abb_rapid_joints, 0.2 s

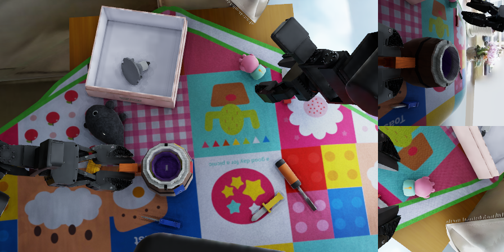R joints -59 -53 81 -95 -68 42 -1, 491 -191 59, 36 34 -87, 68 -73 0, 56. L joints -10 48 -37 -84 18 -15 -64, 314 126 66, -8 -88 -47, -100 8 1, 16. Camera 144 16 1115, 23 -2 -97, -9 -100 0
T_ROB_R: MoveAbsJ [-59.5,-53.1,80.5,-95.0,-67.8,42.5,-1.2], vmax, fine, tool0;
T_ROB_R: g_MoveTo 56.0;
T_ROB_L: MoveAbsJ [-10.0,48.3,-36.7,-83.8,17.6,-15.3,-64.4], vmax, fine, tool0;
T_ROB_L: g_MoveTo 16.1;

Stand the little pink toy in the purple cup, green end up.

T_ROB_R: MoveAbsJ [-59.0,-50.4,81.5,-91.1,-65.3,40.7,0.9], vmax, fine, tool0;
T_ROB_R: g_MoveTo 55.0;
T_ROB_L: g_MoveTo 0.0;
